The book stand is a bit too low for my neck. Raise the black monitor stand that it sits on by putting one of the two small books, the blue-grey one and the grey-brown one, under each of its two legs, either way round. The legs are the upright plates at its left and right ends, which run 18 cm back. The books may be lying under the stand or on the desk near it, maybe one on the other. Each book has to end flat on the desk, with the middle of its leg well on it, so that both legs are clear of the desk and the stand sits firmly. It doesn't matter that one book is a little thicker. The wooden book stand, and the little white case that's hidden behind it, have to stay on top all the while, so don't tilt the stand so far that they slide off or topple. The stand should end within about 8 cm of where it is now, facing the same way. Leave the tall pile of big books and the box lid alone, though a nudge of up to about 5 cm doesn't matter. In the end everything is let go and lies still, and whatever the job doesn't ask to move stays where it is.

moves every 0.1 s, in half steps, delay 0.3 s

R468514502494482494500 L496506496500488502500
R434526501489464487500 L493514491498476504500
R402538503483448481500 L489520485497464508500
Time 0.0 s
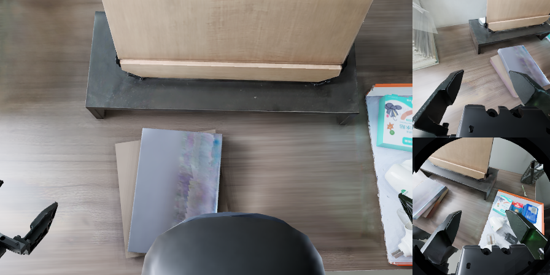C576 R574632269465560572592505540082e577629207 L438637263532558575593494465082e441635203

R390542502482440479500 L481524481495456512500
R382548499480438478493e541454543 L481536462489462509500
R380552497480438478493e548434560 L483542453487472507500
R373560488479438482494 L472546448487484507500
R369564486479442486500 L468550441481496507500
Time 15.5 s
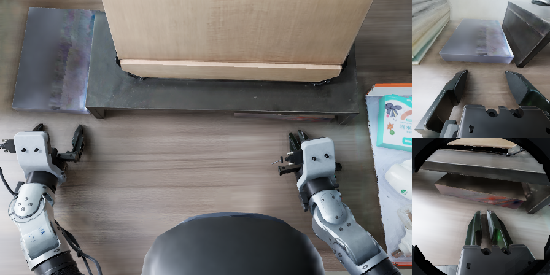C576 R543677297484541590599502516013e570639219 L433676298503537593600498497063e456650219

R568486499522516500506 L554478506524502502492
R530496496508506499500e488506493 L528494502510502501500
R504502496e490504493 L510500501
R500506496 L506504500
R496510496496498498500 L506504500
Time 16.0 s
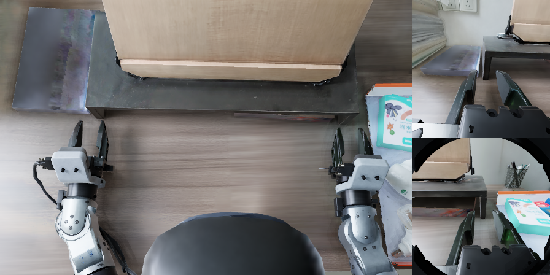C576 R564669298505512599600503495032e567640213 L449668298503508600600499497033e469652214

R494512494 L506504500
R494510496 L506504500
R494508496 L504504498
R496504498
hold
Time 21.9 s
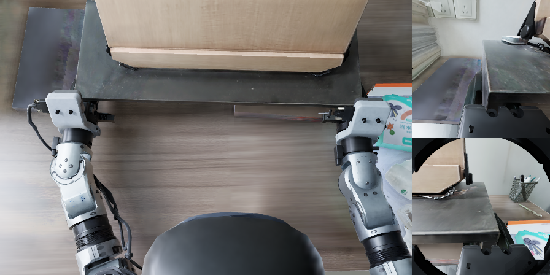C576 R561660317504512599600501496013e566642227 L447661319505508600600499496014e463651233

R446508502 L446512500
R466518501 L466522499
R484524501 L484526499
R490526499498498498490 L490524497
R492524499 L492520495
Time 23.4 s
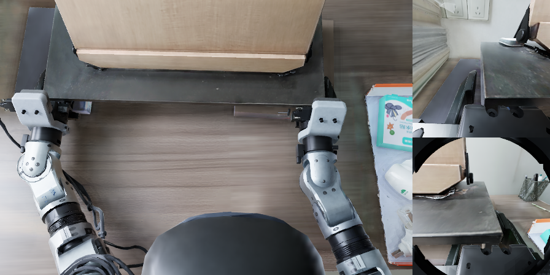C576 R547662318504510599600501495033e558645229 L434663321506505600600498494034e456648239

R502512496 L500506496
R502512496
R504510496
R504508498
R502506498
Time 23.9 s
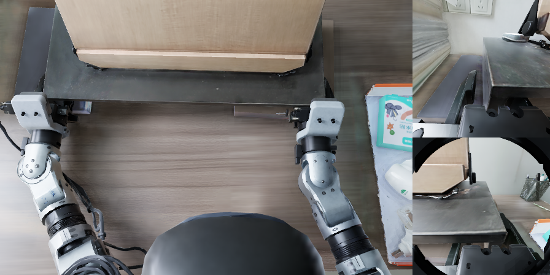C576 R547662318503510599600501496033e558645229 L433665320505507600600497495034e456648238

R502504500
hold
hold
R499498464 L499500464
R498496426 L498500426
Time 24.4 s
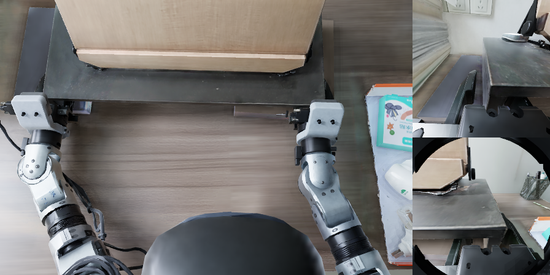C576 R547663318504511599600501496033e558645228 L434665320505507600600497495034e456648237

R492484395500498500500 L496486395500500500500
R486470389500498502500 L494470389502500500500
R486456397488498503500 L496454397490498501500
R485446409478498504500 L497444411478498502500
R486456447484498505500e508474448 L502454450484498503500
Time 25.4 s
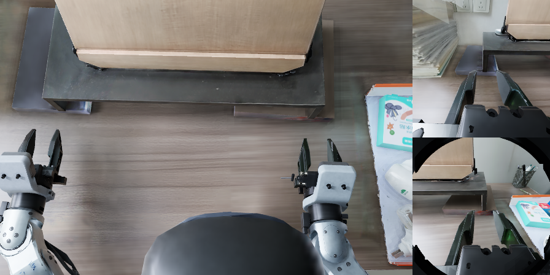C576 R546658289504525597600502496033e564638203 L433659292503520598600500497034e458649210

L496502498
hold
hold
hold
hold
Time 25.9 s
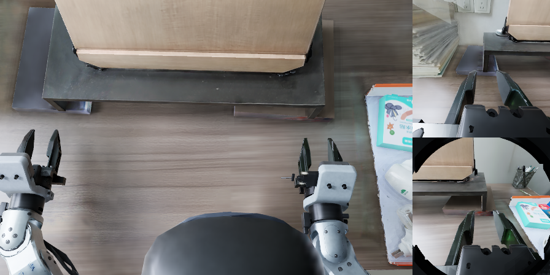C576 R546657289504525597600501496033e564638203 L432659292503520598600499497034e458649210

hold
hold
hold
hold
hold
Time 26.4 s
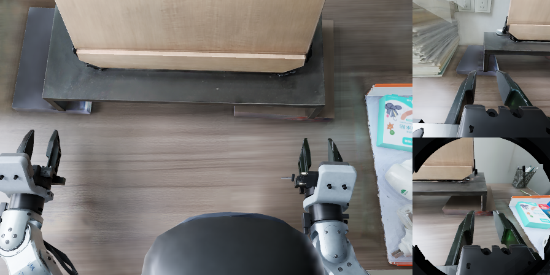C576 R546657289504525597600501496033e564638203 L432659291503520598600499497034e458649210

hold
hold
hold
hold
hold
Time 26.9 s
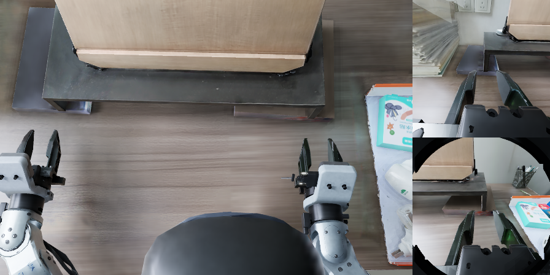C576 R546657289504525597600501496033e564638203 L432659291503520598600499497034e458649210

hold
hold
hold
hold
hold
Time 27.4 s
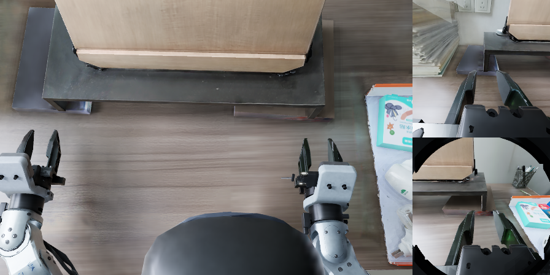C576 R546657289504525597600501496033e564638203 L432659291503520598600499497034e458649210

done
